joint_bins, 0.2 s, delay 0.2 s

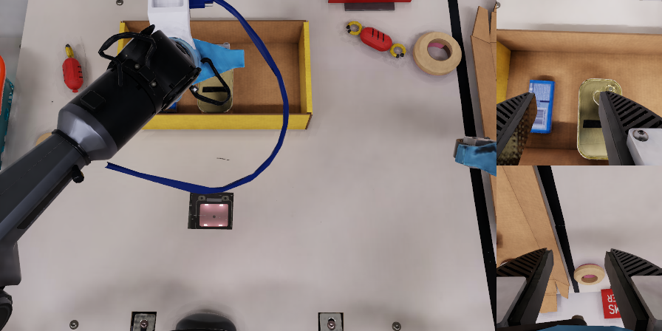R joints -18 74 -52 8 47 -16, 301 -355 271, 44 -3 -90, 11 99 2, 54. L joints -36 113 -93 24 51 -49, 447 66 258, 53 1 -85, 4 -100 1, 57. Camera 122 -29 834, 27 1 -96, 0 -100 -1

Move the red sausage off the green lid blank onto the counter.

108 160 95 132 143 124 143 150 121 137 122 122 143 132
